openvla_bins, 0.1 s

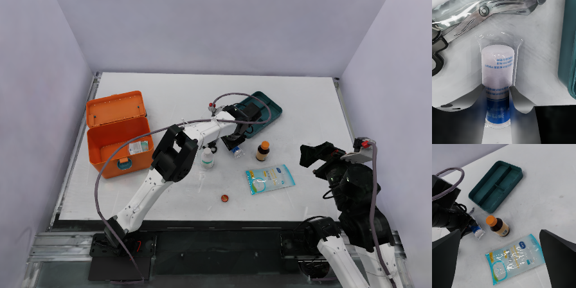R 295 23 787, -1 -74 67, 89 30 34, 86. L 62 2 1084, -15 14 98, 82 -53 20, 21. Camera 940, 3 -52 -85

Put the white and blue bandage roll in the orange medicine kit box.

128 128 128 128 128 128 255 127 128 126 128 127 128 40
